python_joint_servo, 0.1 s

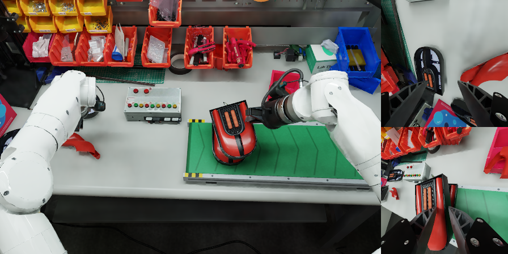R joints 6 -31 13 -88 162 58 -55, 534 -172 172, 38 45 -81, 13 -89 -43, 24. L joints -31 -63 60 -57 -36 20 -52, 649 388 95, 38 33 -86, -91 1 -41, 60. Camera -9 -12 965, 56 2 -83, -2 -100 -4
right.servo_j([0.096, -0.545, 0.219, -1.540, 2.829, 1.017, -0.954])
right.gripper.move(0.024)
left.servo_j([-0.546, -1.101, 1.048, -1.001, -0.630, 0.343, -0.899])
left.gripper.move(0.060)

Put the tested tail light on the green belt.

right.servo_j([0.173, -0.465, 0.124, -1.505, 2.830, 1.039, -0.866])
right.gripper.move(0.013)
